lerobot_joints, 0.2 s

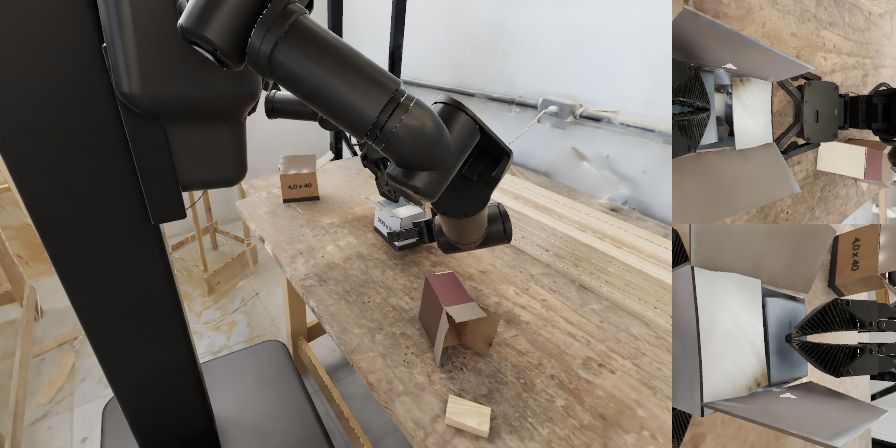R joints -55 -37 102 -62 -47 -23 38, 419 -39 30, 1 85 -53, 100 -2 0, 78. L joints -31 36 -47 -95 10 23 -58, 420 7 106, -1 -77 -64, -100 2 0, 1. Camera -114 -754 576, 37 78 -51, 90 -43 0
{"right_j1.pos": -55.4, "right_j2.pos": -36.6, "right_j3.pos": 101.7, "right_j4.pos": -62.1, "right_j5.pos": -46.7, "right_j6.pos": -22.6, "right_j7.pos": 37.6, "right_grip.pos": 83, "left_j1.pos": -30.6, "left_j2.pos": 36.4, "left_j3.pos": -46.7, "left_j4.pos": -95.5, "left_j5.pos": 10.0, "left_j6.pos": 23.1, "left_j7.pos": -57.6, "left_grip.pos": 1}

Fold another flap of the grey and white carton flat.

{"right_j1.pos": -55.4, "right_j2.pos": -36.6, "right_j3.pos": 101.7, "right_j4.pos": -62.1, "right_j5.pos": -46.7, "right_j6.pos": -22.6, "right_j7.pos": 37.6, "right_grip.pos": 76, "left_j1.pos": -30.3, "left_j2.pos": 37.6, "left_j3.pos": -46.2, "left_j4.pos": -96.7, "left_j5.pos": 10.5, "left_j6.pos": 23.2, "left_j7.pos": -57.7, "left_grip.pos": 0}
